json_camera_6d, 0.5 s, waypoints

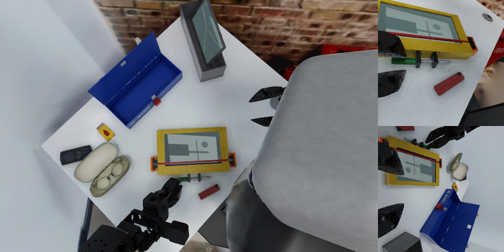R 186 -45 682, -83 15 54, -5 -98 18, 51. L -33 199 803, 46 -32 83, 5 94 34, 21. Camera 854, 0 -19 -98
{"right": {"position": [0.186, -0.045, 0.682], "rotation": [-0.554, -0.125, -0.823, -0.053, -0.981, 0.185], "gripper": 0.051}, "left": {"position": [-0.033, 0.199, 0.803], "rotation": [0.885, 0.120, -0.450, 0.046, 0.939, 0.340], "gripper": 0.021}}

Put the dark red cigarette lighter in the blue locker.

{"right": {"position": [0.186, -0.045, 0.682], "rotation": [-0.553, -0.126, -0.824, -0.051, -0.981, 0.185], "gripper": 0.052}, "left": {"position": [-0.013, 0.213, 0.757], "rotation": [0.825, -0.083, -0.558, 0.219, 0.959, 0.181], "gripper": 0.044}}
